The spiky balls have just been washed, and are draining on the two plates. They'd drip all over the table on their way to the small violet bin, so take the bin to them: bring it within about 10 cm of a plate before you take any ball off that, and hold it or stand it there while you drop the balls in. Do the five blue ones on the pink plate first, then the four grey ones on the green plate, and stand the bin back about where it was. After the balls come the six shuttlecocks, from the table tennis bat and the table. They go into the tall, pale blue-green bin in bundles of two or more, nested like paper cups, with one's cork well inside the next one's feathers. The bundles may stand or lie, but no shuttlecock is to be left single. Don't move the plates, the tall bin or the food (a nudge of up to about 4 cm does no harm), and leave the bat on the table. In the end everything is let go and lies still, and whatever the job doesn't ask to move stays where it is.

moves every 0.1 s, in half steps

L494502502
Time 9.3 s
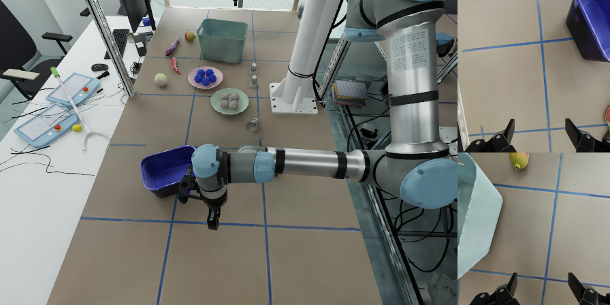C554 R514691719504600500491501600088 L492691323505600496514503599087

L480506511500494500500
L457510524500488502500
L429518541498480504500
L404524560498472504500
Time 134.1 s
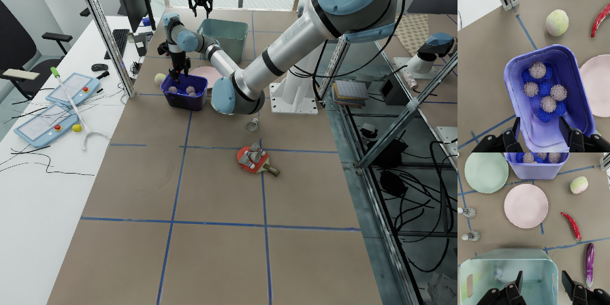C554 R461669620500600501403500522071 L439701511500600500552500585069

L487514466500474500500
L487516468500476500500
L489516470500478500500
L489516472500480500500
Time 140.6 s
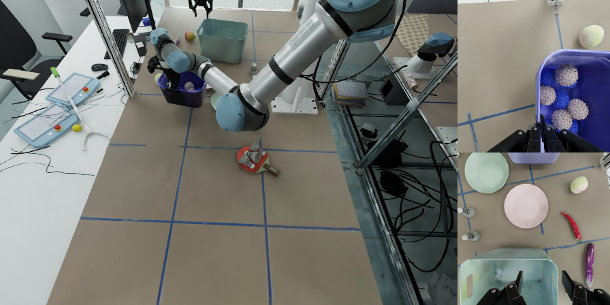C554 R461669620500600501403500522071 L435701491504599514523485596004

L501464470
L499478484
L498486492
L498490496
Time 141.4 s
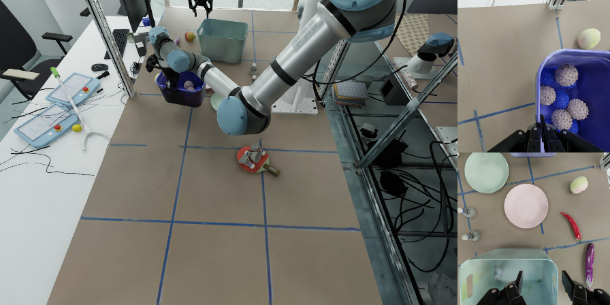C554 R461669620500600501403500522071 L435697488503599516523484596004

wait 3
L493508472498496498495
L476520395498486498495
L458536279496470500495
L460532291496472500495
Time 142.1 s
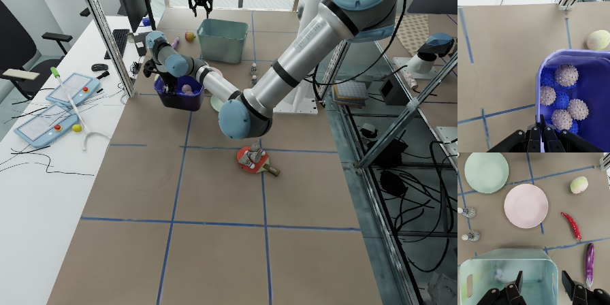C554 R461669620500600501403500522071 L433699477503599515518485597004

L462538191496458500495
L477526257498468500495
L491528164498456500495
L500520238500464500495
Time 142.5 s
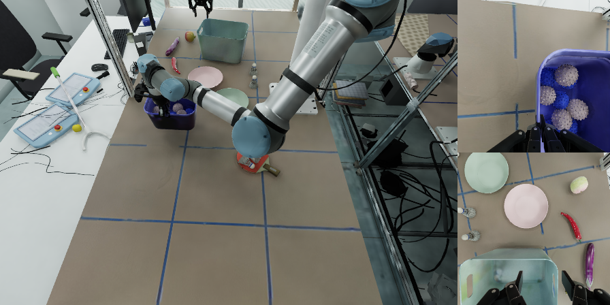C554 R461669620500600501403500522071 L429703444501599514503486599004

L525520155500452502495
L526514235500462502495
L558512174502452502495
L551508252502464500495
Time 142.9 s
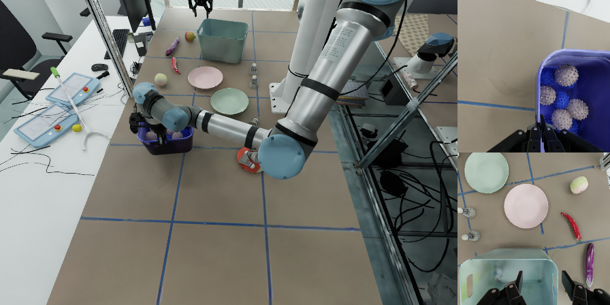C554 R461669620500600501403500522071 L432706407498599513485486598004

L579506219504458500495
L564502291502468500495
L580502287504466502495
L573500325502472502495
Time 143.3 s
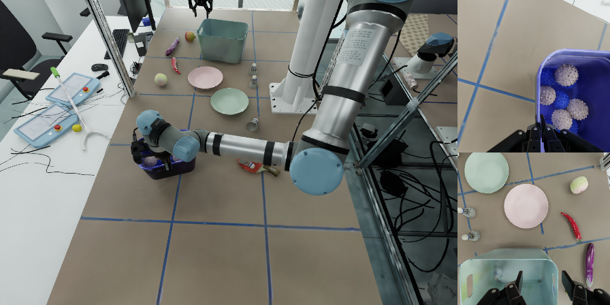C554 R461669620500600501403500522071 L440706378496599514471485594004

L557500374502480502495
L539500418502486500495
L522500457502494500495
L511500480
